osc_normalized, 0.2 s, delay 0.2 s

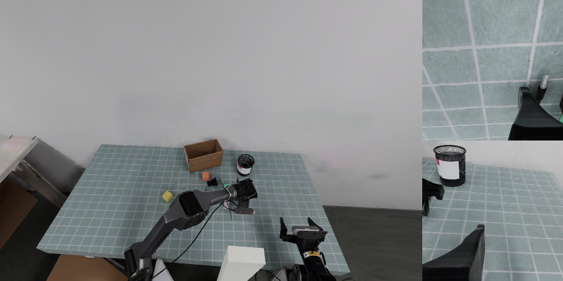R 178 -289 143, 95 0 -32, 4 -99 10, 100. L 326 -87 24, 32 0 -95, 2 100 0, 30. Camera -129 48 896, 69 3 -72, 6 -100 3

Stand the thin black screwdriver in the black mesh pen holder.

[0.000, 0.000, 0.000, 0.000, 0.000, 0.000, -1.00, 0.002, 0.001, -0.006, 0.000, 0.000, 0.000, 0.40]
